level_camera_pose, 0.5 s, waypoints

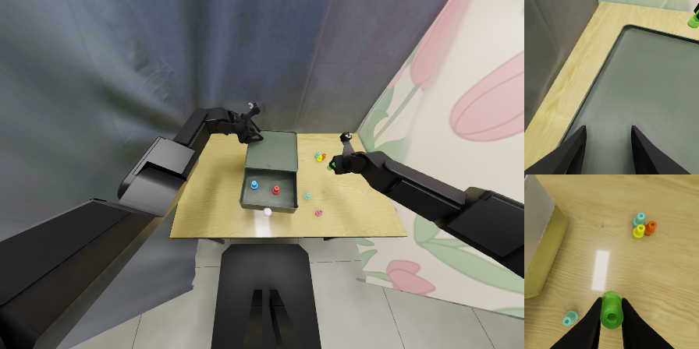R 291 494 330, -14 84 52, 98 3 22, 18. L -10 446 445, 75 62 23, 28 1 -96, 40. Base. Camera 672, 0 87 49, 100 0 0
R573624333486584552598503522018 L498612361575562523528501404040 B500500500

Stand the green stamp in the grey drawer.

R554606319466580550585503553003 L498614360574564522528500404040
